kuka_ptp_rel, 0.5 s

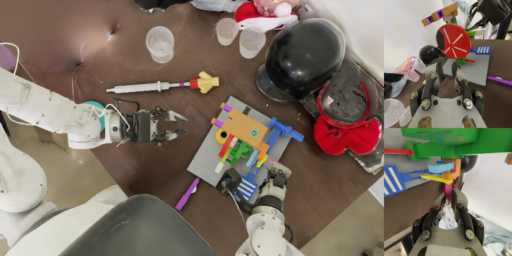R joints 13 -45 -41 -128 -76 15 52, 416 -81 158, 73 35 -59, 58 14 80, 12. L joints 43 -21 14 -110 51 28 43, 333 151 157, 69 -72 1, -68 -65 -33, 17. Camera 203 -3 1264, 13 12 -98, 69 -72 0

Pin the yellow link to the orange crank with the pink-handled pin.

R: PTP_REL {A1 -0.52, A2 -1.68, A3 0.45, A4 0.04, A5 0.28, A6 0.65, A7 2.09}
R: GRIP(0.0)
L: GRIP(16.6)
